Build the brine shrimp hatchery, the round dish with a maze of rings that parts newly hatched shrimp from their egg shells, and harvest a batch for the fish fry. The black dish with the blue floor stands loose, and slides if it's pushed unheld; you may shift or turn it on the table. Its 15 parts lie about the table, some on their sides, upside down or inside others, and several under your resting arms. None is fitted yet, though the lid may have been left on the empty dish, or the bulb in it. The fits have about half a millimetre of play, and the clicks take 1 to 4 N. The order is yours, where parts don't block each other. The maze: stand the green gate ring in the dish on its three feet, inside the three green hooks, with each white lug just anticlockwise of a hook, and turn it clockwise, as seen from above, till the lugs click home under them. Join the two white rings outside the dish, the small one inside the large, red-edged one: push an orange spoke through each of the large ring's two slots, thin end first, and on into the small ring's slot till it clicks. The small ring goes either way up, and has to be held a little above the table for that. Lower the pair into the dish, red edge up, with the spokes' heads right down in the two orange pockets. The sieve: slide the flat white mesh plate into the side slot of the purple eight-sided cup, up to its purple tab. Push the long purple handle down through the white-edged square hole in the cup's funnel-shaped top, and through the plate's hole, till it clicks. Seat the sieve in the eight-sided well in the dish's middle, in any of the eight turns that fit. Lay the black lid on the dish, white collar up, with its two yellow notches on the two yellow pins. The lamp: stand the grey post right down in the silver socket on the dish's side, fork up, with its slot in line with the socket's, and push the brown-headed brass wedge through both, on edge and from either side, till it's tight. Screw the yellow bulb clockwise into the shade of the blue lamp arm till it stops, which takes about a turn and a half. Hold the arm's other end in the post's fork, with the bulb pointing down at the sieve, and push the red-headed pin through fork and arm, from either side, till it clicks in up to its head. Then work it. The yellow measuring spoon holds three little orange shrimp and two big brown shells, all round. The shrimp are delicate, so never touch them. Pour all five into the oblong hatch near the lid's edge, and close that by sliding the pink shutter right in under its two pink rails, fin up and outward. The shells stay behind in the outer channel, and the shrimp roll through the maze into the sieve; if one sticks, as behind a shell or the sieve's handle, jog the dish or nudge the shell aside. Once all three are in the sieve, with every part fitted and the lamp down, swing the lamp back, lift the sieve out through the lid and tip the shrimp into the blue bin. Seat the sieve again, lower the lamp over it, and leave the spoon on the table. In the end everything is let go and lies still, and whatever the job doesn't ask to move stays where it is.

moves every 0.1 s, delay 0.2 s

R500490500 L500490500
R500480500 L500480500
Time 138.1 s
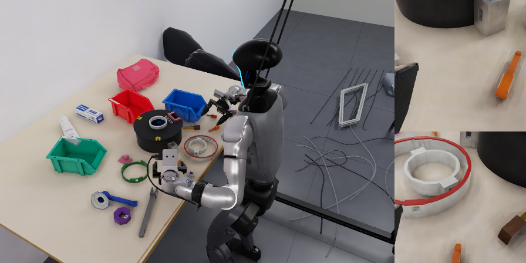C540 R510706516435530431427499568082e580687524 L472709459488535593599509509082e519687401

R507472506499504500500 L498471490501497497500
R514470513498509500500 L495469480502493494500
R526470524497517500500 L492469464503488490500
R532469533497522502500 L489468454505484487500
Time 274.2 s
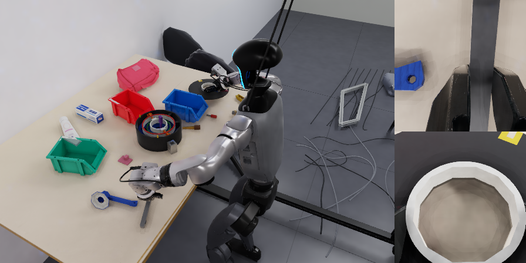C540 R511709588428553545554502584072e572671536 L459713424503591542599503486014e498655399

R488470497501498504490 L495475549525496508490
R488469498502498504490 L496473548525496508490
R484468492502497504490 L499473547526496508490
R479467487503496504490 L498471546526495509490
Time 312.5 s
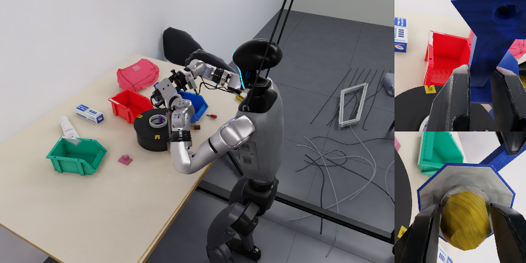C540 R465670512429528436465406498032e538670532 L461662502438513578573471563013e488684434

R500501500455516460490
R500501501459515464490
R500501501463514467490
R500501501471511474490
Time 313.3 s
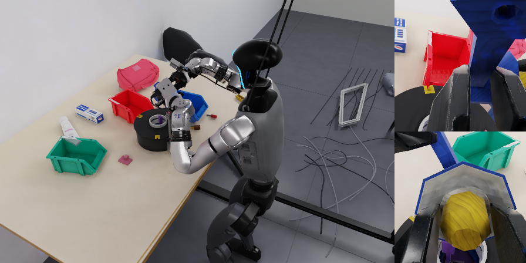C540 R465669512429527436432496573032e539669533 L461662502439513578573471562013e488684434

hold
hold
R500501500499500499514
R500501500499500499510
R500500500499500499507
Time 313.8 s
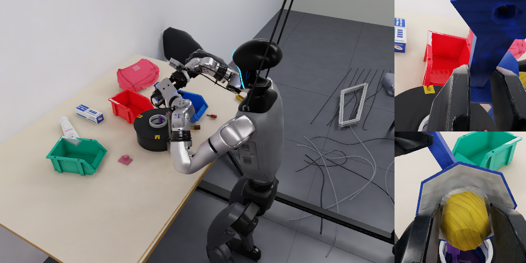C540 R465669512429527436433500574033e539669533 L461662502439513578573471562013e488684434

R500499499
hold
R500498499
R502499500515494514500
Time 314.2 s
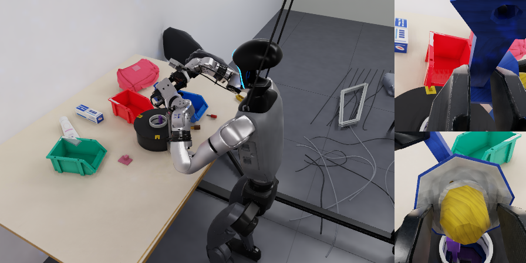C540 R465670513428528436434502575042e539669533 L461662502438513577572471563013e488684434

R504500501530489526500
R504503503542486534500
R504502503544485536500
R502502502544485537500
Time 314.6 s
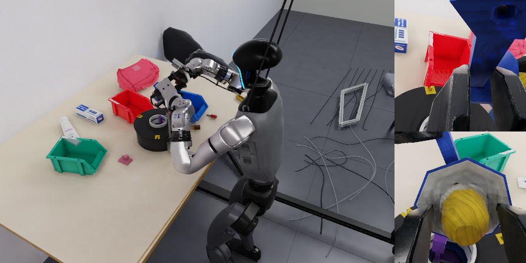C540 R465669513428526435430475567042e540670533 L461662502438512577572471563013e488684434

R501504502543485537500
R501505501529490524500
R501505500514495510500
R501503500504499502460
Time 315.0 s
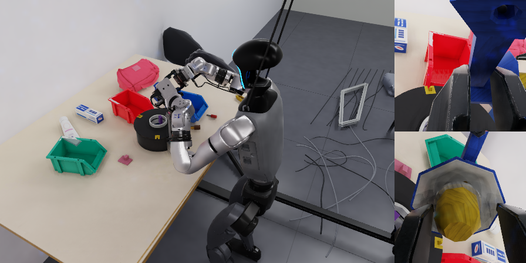C540 R466668514428527436445422529042e541671533 L461662502438513578573471563013e488684434

R500503501502500500460
R500502501501501500474
R500502501501501500474
R500502501501501499474
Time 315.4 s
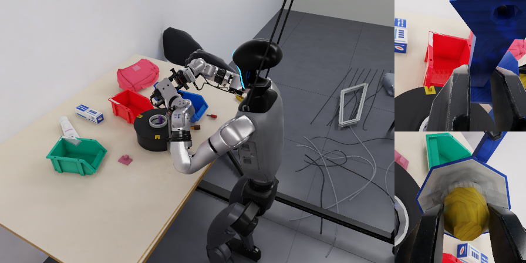C540 R466669513429528436449417521027e540671533 L461662502438512577572471563013e488684434

R500502502489505489490
R500502502477509479490
R500501501463514468490
R500500501457516462490
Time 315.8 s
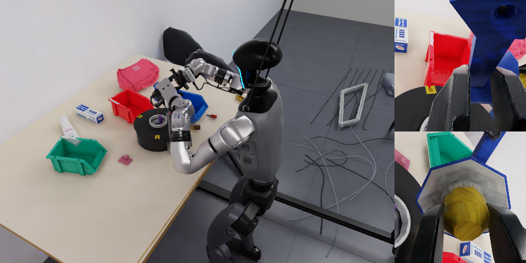C540 R466669513428529436445421527027e540671533 L461662502438513577572471563013e488684434

R500500500454517459490
R500500500453517458490
R500500500455517460490
R500500499456516461490
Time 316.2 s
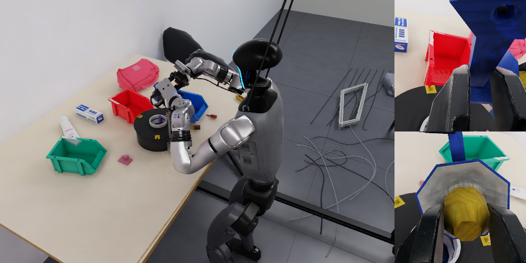C540 R466669513429528436430474567027e540670533 L461662502438513577572472563013e488684434

R501501499460514465490
R501501499463513467490
R501500499470510474490
R502500499475508478490
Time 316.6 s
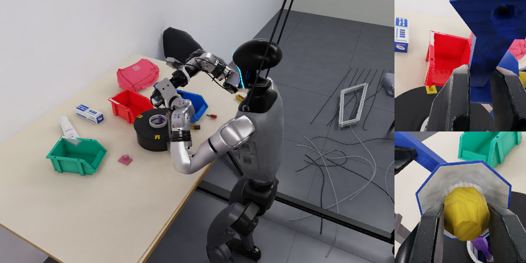C540 R465669513428528436448540576027e535668531 L460662502438513577572472563013e488684434

R502499500485505488490
R501498500493502495490
R500497501
R499498501
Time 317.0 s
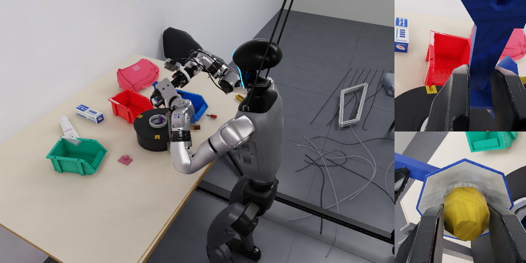C540 R466670512429528435468568566027e531666529 L461662502438513577572471563014e488684434

R499498501
R499498501
R499498501
R499498501
R499498501
R499498501
R499498501
R499498501
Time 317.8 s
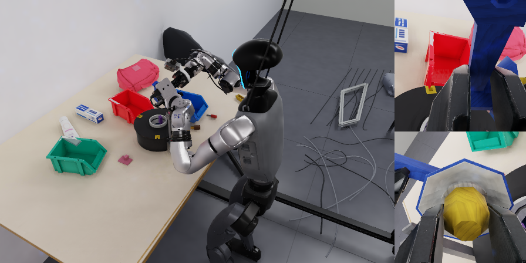C540 R466670512429528435468569565027e531666529 L461662502438513577572471563014e488684434

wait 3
R498498503502500502490
R496497504505499505490
R495496505509498508490
R494495505512497510490 L500503500
R494496504512497509490 L500503500
R495496503510498508490 L499503500
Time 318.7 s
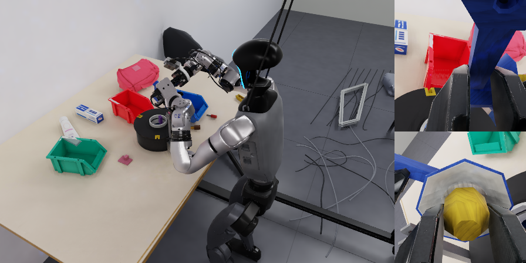C540 R465669513430527434464566566027e532665530 L461661502438512577572471563014e488684434

R497498502506499505490 L500503500
R498499502504500503490 L500503500
L500503500
L500503500
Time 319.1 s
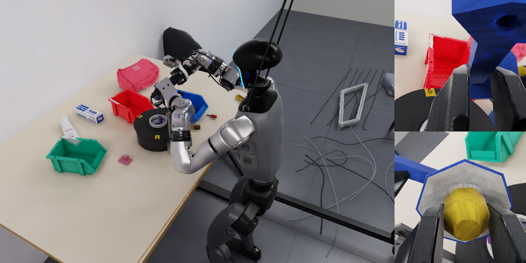C540 R464667514429527435456555571027e532664530 L461661502438511577572471563014e488684434

L500502500
hold
hold
hold
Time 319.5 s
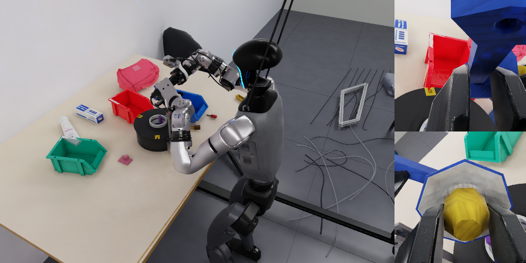C540 R464667514429527435455554571027e532664530 L461661502438512577572471563014e488684434

hold
R500500500500500500514
R500500500500500500514
R500500500500500500511
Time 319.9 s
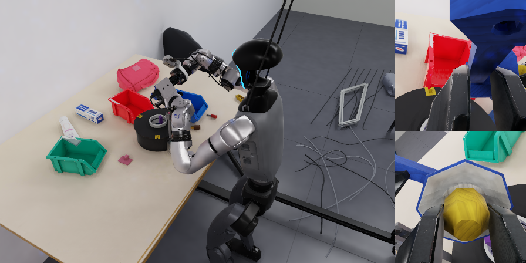C540 R464667514429528435455553572027e532664530 L460661502438512577572471563014e488684434

R504506494498497496500 L496493498503497501490
R503506494498497496500 L496494498503497501490
R502505495498498497500 L497495499
R501503498 L498496499
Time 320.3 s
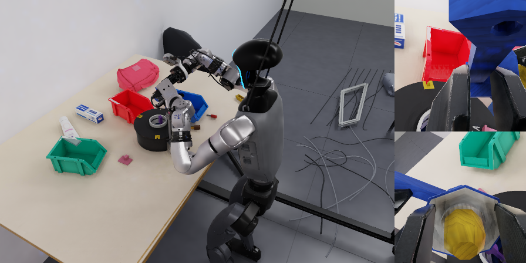C540 R463666516427527437455551574039e532663531 L462663502440514578573472562014e488685434

R508499505 L499498500
R515496512
R520498516500501500500
R521501516501502501500
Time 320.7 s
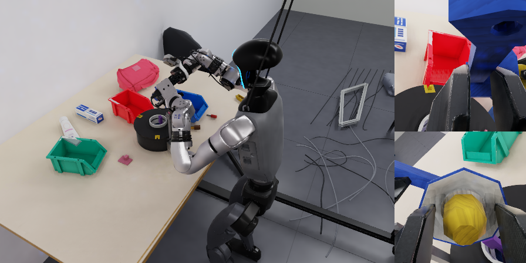C540 R465667516428528436456553573039e533664531 L461662502438513577572471563014e488685434

R520516516505506504500
R520528518509511507500
R523536518513516510500
R526535519516520512500
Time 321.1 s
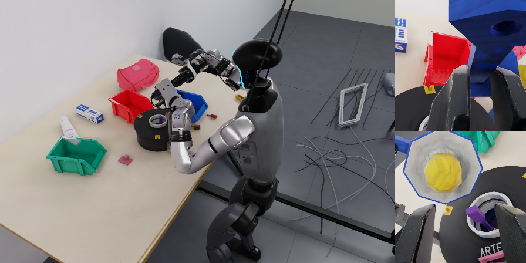C540 R472672523425531442461550577039e541669534 L461662502438512577572471563014e488685434

R530532517518523511500
R532529516519525510500
R535525516519526507500
R536522517518526505500
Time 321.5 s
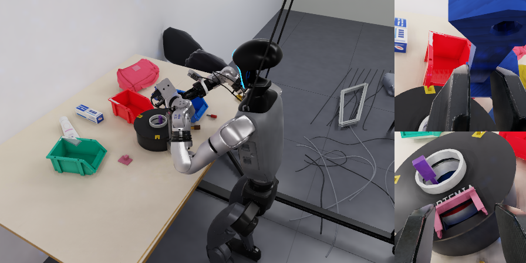C540 R481688528413533463476536590039e556685530 L461662502438512577572471563014e488685434

R538519515517525502500
R541519514515525499500
R541518512513524497500
R540517511511522496500
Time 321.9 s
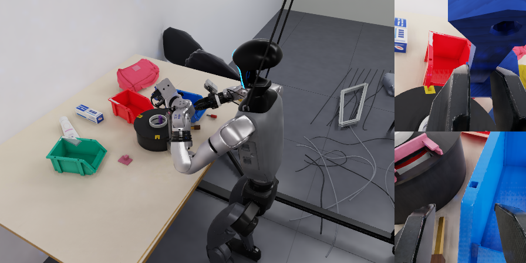C540 R494700532406534497504518598039e574695518 L461662502438512577572471563014e488685434

R542520511510523494500e534492467
R546524511508524492500e532489466
R538520508506519493500
R528514506505514494500
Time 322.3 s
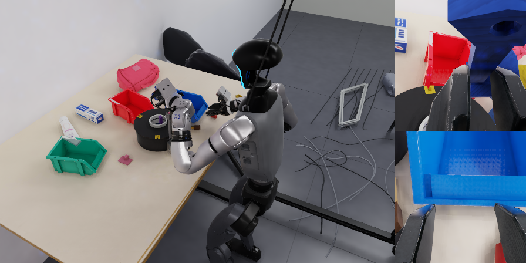C540 R511709537414539532536503593039e588695503 L461662502438512577572471563014e488685434

R515507502503507496500
R509504499501503498500
R505503497
R505503497
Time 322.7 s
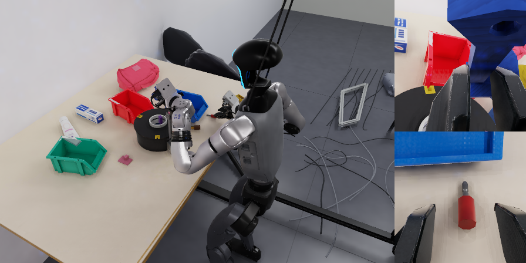C540 R519713539422541547551497586039e592693497 L461662502438512577572471563014e488685434

R505504497
R505505497
R503503497
R502501498
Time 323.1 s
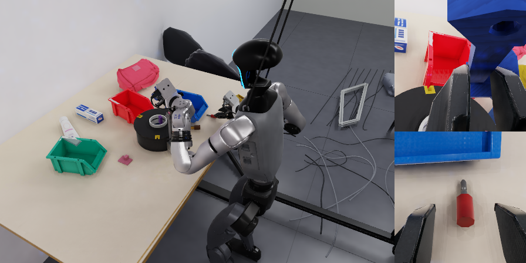C540 R519713539422541548551496586039e593693497 L461662502438512577572471563014e488685434

hold
hold
hold
hold
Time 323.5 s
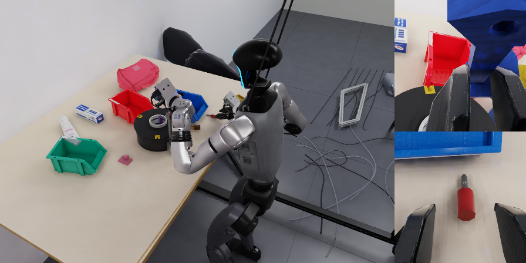C540 R520714539423542548551496586039e593692496 L461662502438512577572471563014e488685434

R497505503
R494509505
R493513507
R495510505
R496509504
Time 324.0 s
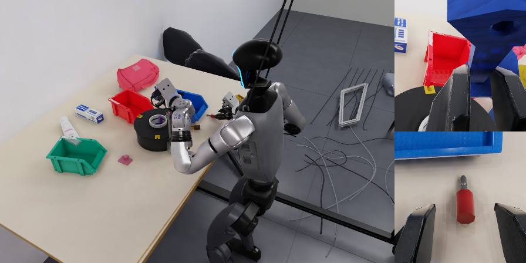C540 R519715539423542548551496586039e593693496 L461662502438512577572471563014e488685434

R496508503
R495508503
R496507503
R496506503
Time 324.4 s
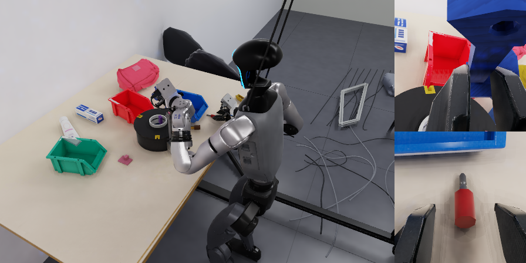C540 R518718541423542548551496586039e591694497 L461662502438512577572471563014e488685434

R496506503
R497504502499500500461
R498503501499500500461
R499501500500500500476
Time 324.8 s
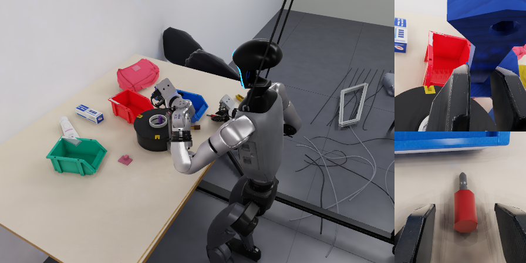C540 R516720542423542548551496586032e589695498 L461662502438512577572471563014e488685434

R499501500500500500487
R499501500500500500488
R500501500499500500488
hold
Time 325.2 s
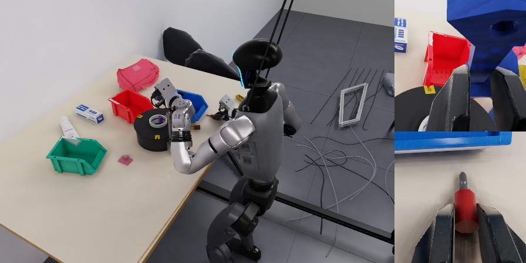C540 R516720542423542548551496586013e589695498 L461662502438512577572471563014e488685434

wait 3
R500491501 L494496503498502512490
R501481501 L488492506496505524490
R500473497501498501490 L483491506493505532490
R498470494501495503490 L483491505493505533490
R496472489501490505490 L485490504494506533490
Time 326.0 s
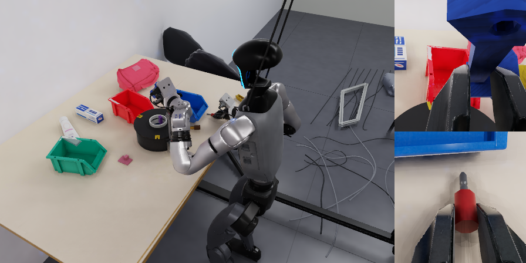C540 R516717542423544547551497586013e589695499 L459660504440504580579485559014e487683432

R496474486500487507490 L486488503494506534490
R489473483500484508490 L488489501493507534490
R483471482500482510490 L489489500493508534490
R474472476499477509490 L492490498493509534490
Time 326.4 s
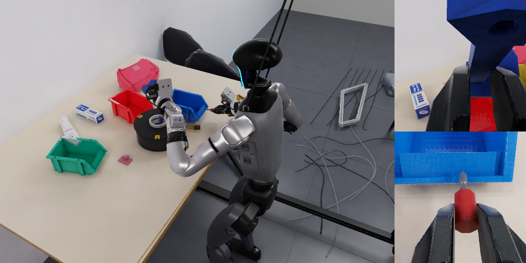C540 R515709539416539538541499591013e591693502 L454658506450489586583522551014e486680428

R469475472498475507490e489495531 L493492496493509533490
R468476467499474505490e483496535 L497495493492509533490
R470481463497475502490 L499497492492509533490
R471479458498474502490 L502500491491510532490
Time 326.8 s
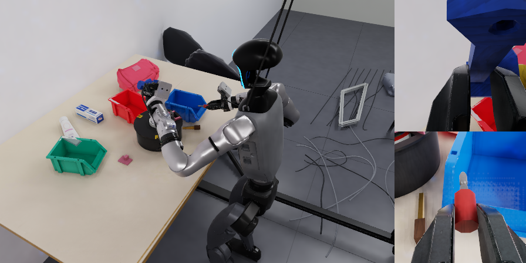C540 R507699532406531517519502598013e590692508 L452656506465481592575553540014e485677425

R471478454499473501490 L504503490491510532490
R475477451500473500490 L508508489491511532490
R477476450500473500490 L511512490491512531490
R481476450500474499490 L515516492492513530490
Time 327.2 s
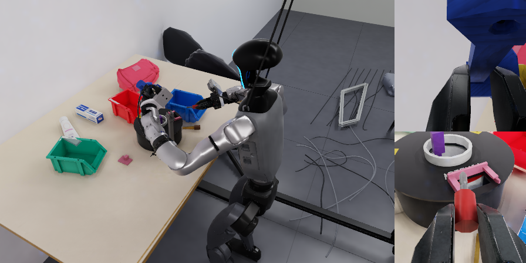C540 R494689516405526483482502598013e577691521 L453657504488482598550584521014e484674424

R483477451501475499490 L518518492492514529490
R489484463500481498490e465486513 L520520493492515528490
R493490475500487498490e477488508 L521520493491516527490
R497496489499494498490 L514517494494512519490
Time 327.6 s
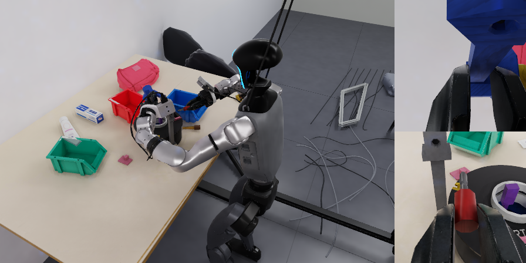C540 R487679499415525454452499588013e561688528 L459664501511493599518598505014e483672426

R497496496 L507514495497507511490
R498498500 L501505497500502504490
R498497501 L498496498
R498496502 L497492499503499500490
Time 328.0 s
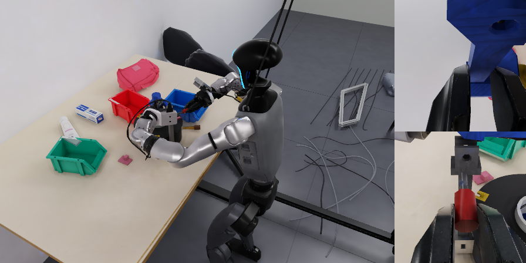C540 R486678494420527447445501583013e556685530 L465671500525507597496600494014e482671428

R498496502 L497492499503499500490
R498496501 L497492499503499500490
R499497501 L497492499504499499490
R499498501 L497493499503499499490
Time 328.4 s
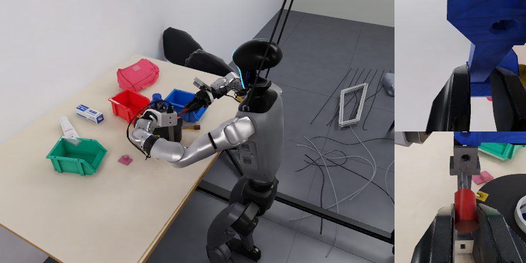C540 R486678494420527447445501583013e556685530 L465672500526508596495600494014e481671428

L498495499
L499497499
L500498499
hold
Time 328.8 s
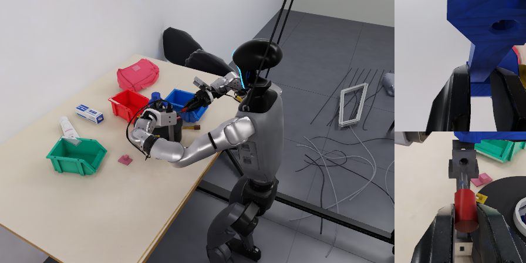C540 R486677494419526447445501583013e556685530 L465671500525505597495600496014e481670428

hold
hold
hold
hold
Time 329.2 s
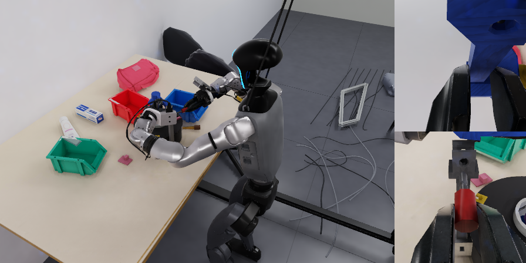C540 R486677494419526447445501583013e556685530 L465670500525504597496600497013e481670428

L499503500
L499505500501500499490
L499507500
L500509501
L500509501
L500509501
L500510501
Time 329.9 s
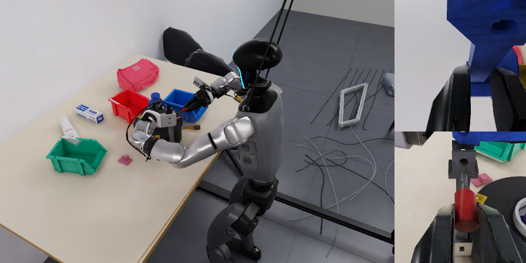C540 R486677494419526447445501583013e556685530 L464671499525503597497600498013e482671429

L500511501
L500510501
L500510501
L501510501
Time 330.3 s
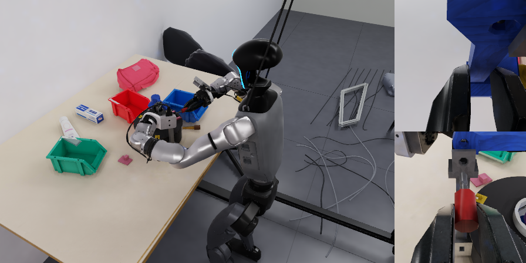C540 R486677494419526447445501584013e556685530 L464674499525503597497600498013e482672429

L501511501
L501508501
L500505501
L501503501
